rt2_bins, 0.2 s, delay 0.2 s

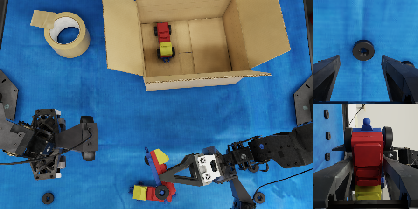R -169 -21 134, -29 96 -2, 0 2 100, 31. L -104 240 36, -1 0 -100, -99 -10 1, 43. Camera -135 11 681, 21 -2 -98, 1 -100 2

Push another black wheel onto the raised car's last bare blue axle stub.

0 128 129 130 129 129 127 163 128 129 124 130 127 128 63
